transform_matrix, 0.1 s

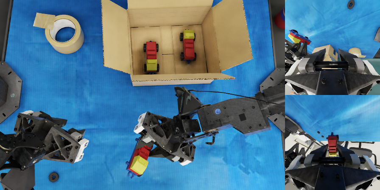R -157 -10 145, -26 55 -80, -50 -78 -38, 31. L -115 165 193, 27 -29 -92, 42 89 -16, 43. Camera -162 14 789, 21 -2 -98, 2 -100 2
right matrix: 0.829 -0.496 -0.259 -0.157 -0.297 -0.782 0.547 -0.010 -0.474 -0.377 -0.796 0.145; gripper: 0.031
left matrix: -0.867 0.421 0.266 -0.115 0.343 0.892 -0.295 0.165 -0.362 -0.164 -0.918 0.193; gripper: 0.043

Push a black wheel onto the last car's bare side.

right matrix: 0.859 -0.445 -0.253 -0.157 -0.101 -0.632 0.768 -0.009 -0.502 -0.634 -0.588 0.142; gripper: 0.017
left matrix: -0.983 0.091 0.159 -0.139 0.060 0.980 -0.188 0.202 -0.173 -0.175 -0.969 0.162; gripper: 0.044
